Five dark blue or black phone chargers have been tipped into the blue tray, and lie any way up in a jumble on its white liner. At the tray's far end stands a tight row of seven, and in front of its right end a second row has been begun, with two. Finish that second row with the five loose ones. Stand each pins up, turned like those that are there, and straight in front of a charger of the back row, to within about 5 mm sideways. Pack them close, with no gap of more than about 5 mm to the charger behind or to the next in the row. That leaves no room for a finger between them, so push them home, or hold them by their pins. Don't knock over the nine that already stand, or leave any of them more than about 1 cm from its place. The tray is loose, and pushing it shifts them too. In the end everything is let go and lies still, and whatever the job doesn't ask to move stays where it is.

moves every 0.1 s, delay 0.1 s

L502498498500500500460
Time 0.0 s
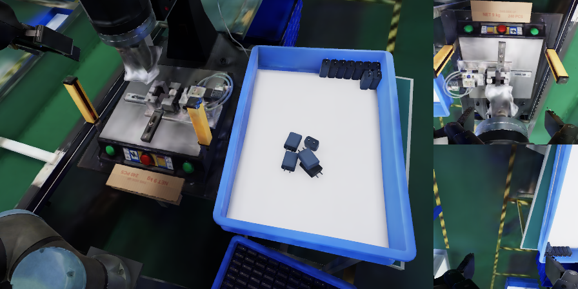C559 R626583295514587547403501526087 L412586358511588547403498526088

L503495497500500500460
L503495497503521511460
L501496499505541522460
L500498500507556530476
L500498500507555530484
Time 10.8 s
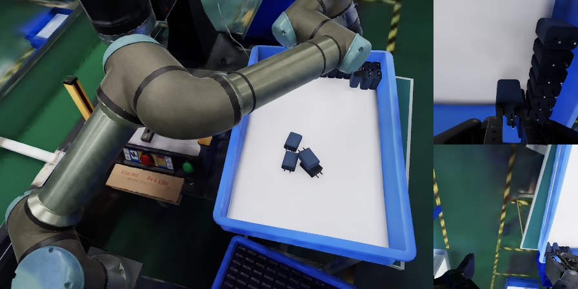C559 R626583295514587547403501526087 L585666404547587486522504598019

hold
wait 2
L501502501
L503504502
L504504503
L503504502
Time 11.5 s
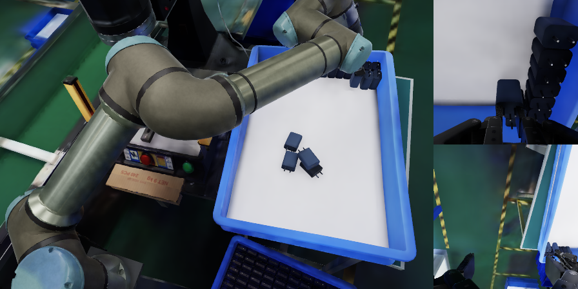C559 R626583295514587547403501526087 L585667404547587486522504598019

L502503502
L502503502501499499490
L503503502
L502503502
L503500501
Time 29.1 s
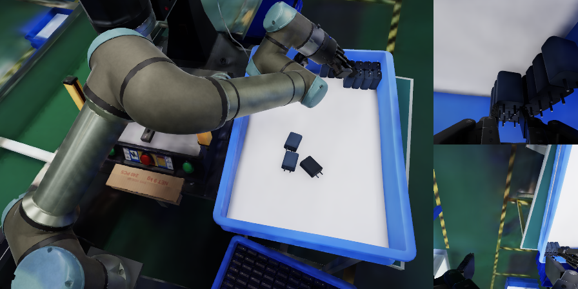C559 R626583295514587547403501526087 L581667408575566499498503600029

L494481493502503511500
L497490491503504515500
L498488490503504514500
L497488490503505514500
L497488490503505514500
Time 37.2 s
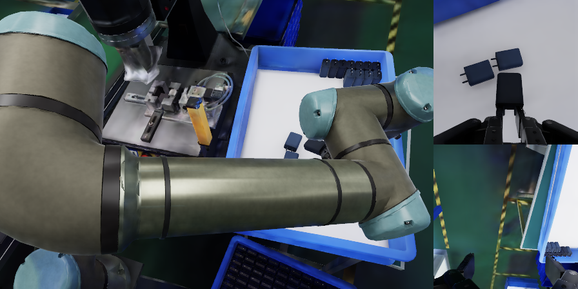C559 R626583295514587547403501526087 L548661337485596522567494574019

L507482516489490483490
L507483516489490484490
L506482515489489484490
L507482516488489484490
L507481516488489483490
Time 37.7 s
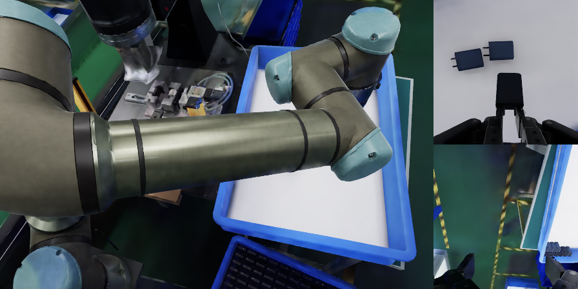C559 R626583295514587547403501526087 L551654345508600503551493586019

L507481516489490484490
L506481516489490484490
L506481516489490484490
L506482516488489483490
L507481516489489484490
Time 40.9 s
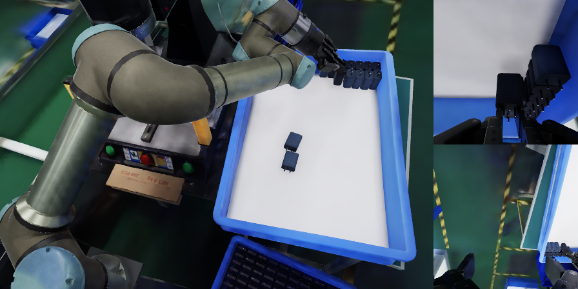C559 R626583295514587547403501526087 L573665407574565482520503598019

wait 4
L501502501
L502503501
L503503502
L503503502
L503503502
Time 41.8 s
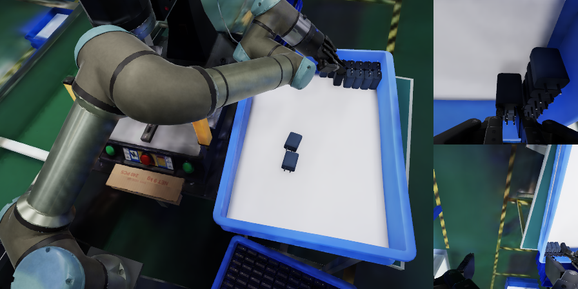C559 R626583295514587547403501526087 L573667408574565482520503598019

L503502501
L503501501
L503502500
L502502500
L502502500
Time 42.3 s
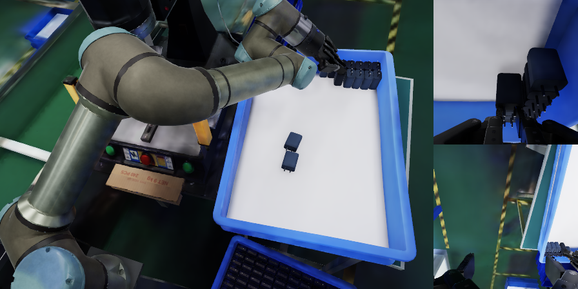C559 R626583295514587547403501526087 L574668409574565483520504598019

L503501500
L503501500
L503501500
L502501499
L502502499
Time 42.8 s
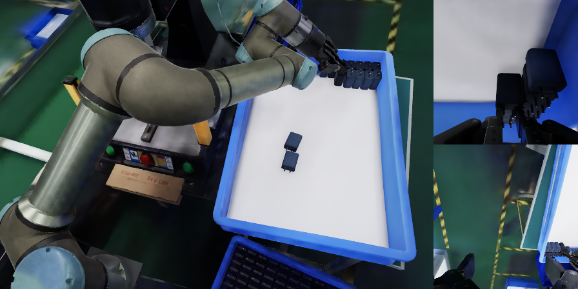C559 R626583295514587547403501526087 L575669410574565483520503598019

L502502499
L503503499
L503501499
L502500499
hold
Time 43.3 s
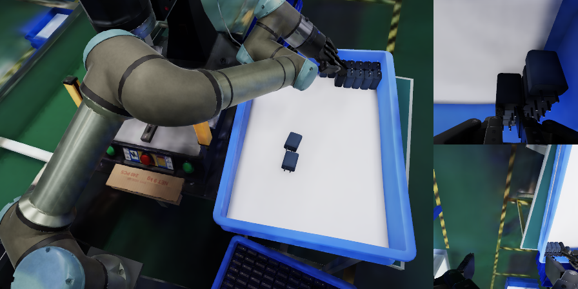C559 R626583295514587547403501526087 L575670410574565482520504598019

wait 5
L500500500500501500514
L500500500500501500510
L500501500500501500510
hold
hold
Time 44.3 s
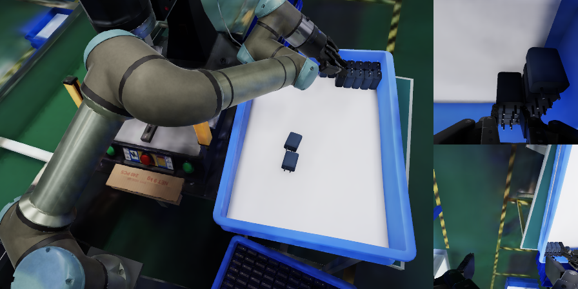C559 R626583295514587547403501526087 L575670409574565482521503598029

hold
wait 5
L496485501
L492471502
L493473501
L497487500
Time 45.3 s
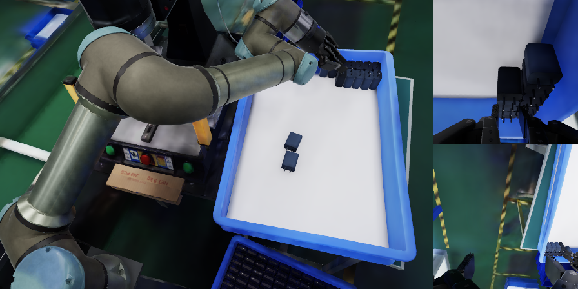C559 R626583295514587547403501526087 L574664410573565482521504598029

hold
hold
hold
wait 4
L501501496501500501500
L504503487504502502500
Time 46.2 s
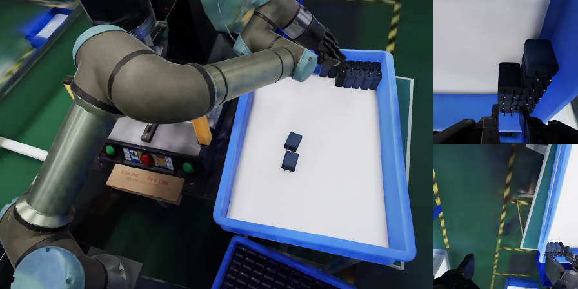C559 R626583295514587547403501526087 L573663410573565482521503598029

L508506472509506505500
L511509457514510508500
L510511443518513511500
L505513432521516513500
L498513424524520514500
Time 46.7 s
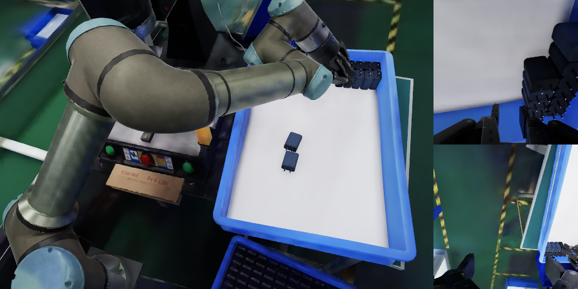C559 R626583295514587547403501526087 L577666393563576486534488593029

L489512419527523515500
L478511417530526517500
L467508419531528518500
L457505424532531518500
L449501431532532518500
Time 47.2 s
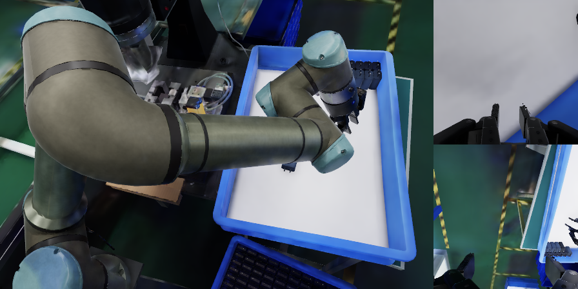C559 R626583295514587547403501526087 L567672356539592505572466561029

L443498440532533519500
L440494450531532519500
L439492460530531518500
L442490469528529516500
L448489478525526514500
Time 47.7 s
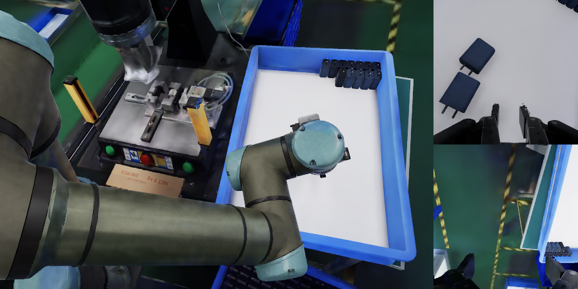C559 R626583295514587547403501526087 L540670331522590537597476500029

L455489485522522513500
L463490490518518511500
L473492494514513508500
L484495497508508505500
L494498499503503502500
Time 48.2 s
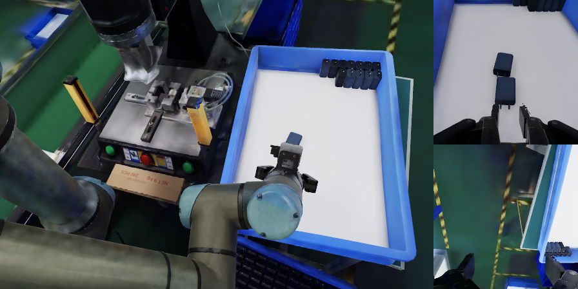C559 R626583295514587547403501526087 L522665325521580556594499466029

hold
hold
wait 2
L501506502
L502511504
L502514506
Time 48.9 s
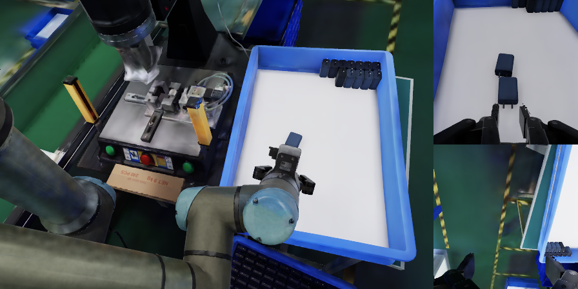C559 R626583295514587547403501526087 L522666326521579557594500465029

L501512506
L501511505
L501510505
L501509504
L501508504
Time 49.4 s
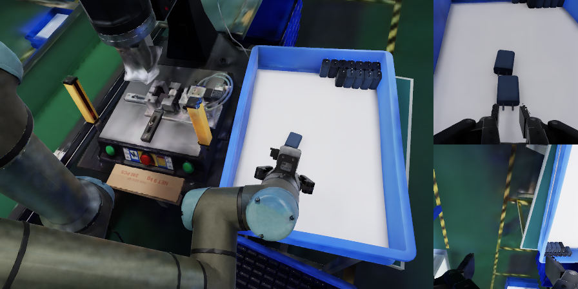C559 R626583295514587547403501526087 L522671328521579557594500465029

L501508503
L501506503
L501505503
L501505503
L501505503
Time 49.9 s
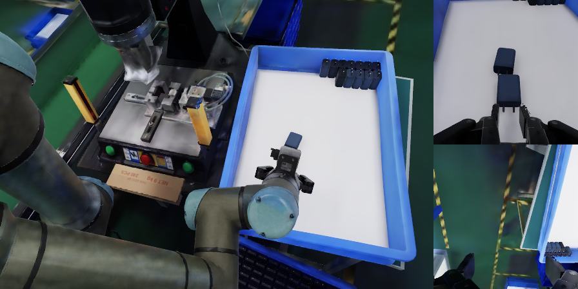C559 R626583295514587547403501526087 L523674329521579557594500465029

L501505502
L501504502
L501504502
L501503502
L501503502
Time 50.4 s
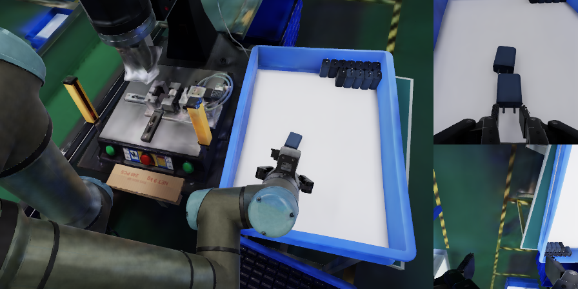C559 R626583295514587547403501526087 L523676330521579557594500465029

L501503502
L501503502
L501503501
L501503501
L501503501
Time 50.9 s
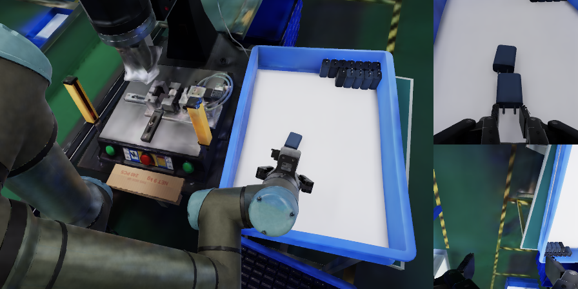C559 R626583295514587547403501526087 L523677330521579557594500465029

L501503502
L501502502
L501502502
L501502501
L501502501
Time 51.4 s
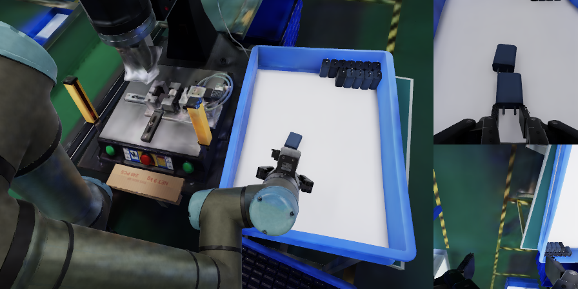C559 R626583295514587547403501526087 L524678331521579557594500465029

hold
hold
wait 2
L500501501501500500472
L500500501501500500472
L500500500501500500474
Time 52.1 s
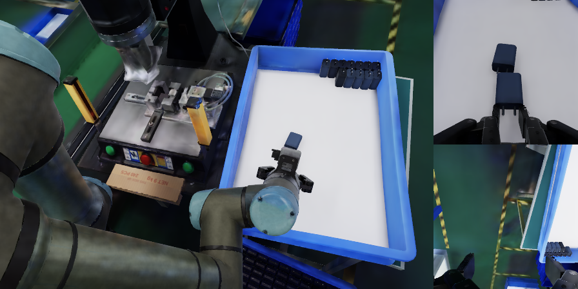C559 R626583295514587547403501526087 L524678331521579558594500465023

L500500499500500500482
L500484499500500500482
L499468500500500500482
L503467504495495496490
L505480508490490493490
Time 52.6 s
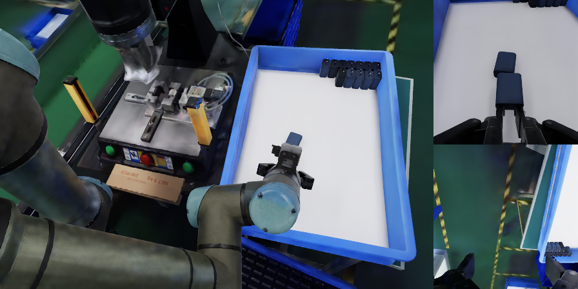C559 R626583295514587547403501526087 L524672331521579557594500465019

L507488512486486491490
L506487512486486492490
L507487512486486492490
L506488512486486492490
L507488512486486491490
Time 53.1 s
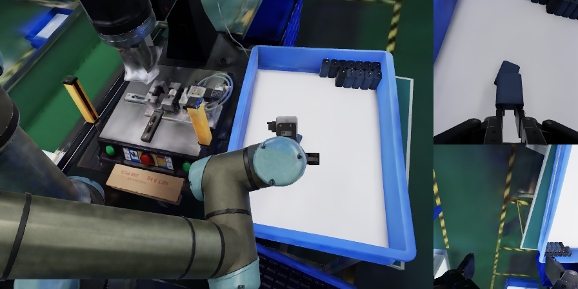C559 R626583295514587547403501526087 L526665336521587544598483487019

L506487512487486491490
L506487512487486491490
L506487512487486492490
L507487512486486492490
L507488512486486492490
